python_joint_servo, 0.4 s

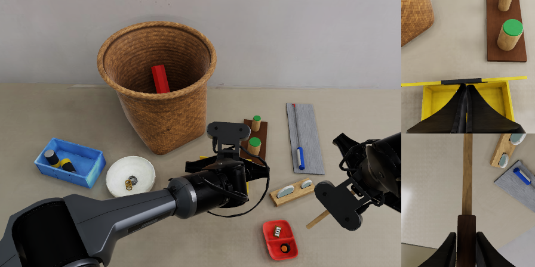R joints 13 78 -56 -20 57 -107, 294 -311 207, 38 -26 -89, 79 59 17, 15. L joints -56 127 -97 46 46 -76, 397 -76 107, 68 -6 -74, -7 -100 1, 0. Camera -15 -27 723, 63 1 -78, 2 -100 0
right.servo_j([0.228, 1.355, -0.969, -0.342, 0.990, -1.871])
right.gripper.move(0.015)
left.servo_j([-0.975, 2.208, -1.694, 0.809, 0.806, -1.329])
left.gripper.move(0.000)

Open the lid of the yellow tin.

right.gripper.move(0.000)
left.servo_j([-0.941, 2.242, -1.785, 0.775, 0.820, -1.241])
